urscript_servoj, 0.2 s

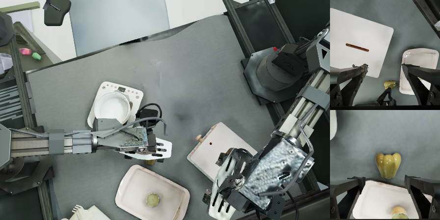R joints -13 20 6 -8 65 -72, 127 -61 62, 13 -6 -99, 44 90 0, 60. L joints 34 17 -13 0 86 -103, 241 98 183, 0 -1 -100, 72 -69 1, 60. Camera 150 -3 756, -21 6 -98, 33 95 -1
servoj([-0.2305, 0.3483, 0.1025, -0.1429, 1.1330, -1.2650]) # right
rq_move(16) # right
servoj([0.5980, 0.2893, -0.2305, -0.0011, 1.4983, -1.8007]) # left
rq_move(14) # left

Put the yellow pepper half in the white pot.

servoj([-0.1835, 0.3346, 0.0990, -0.1545, 1.1460, -1.2208]) # right
rq_move(15) # right
rq_move(13) # left
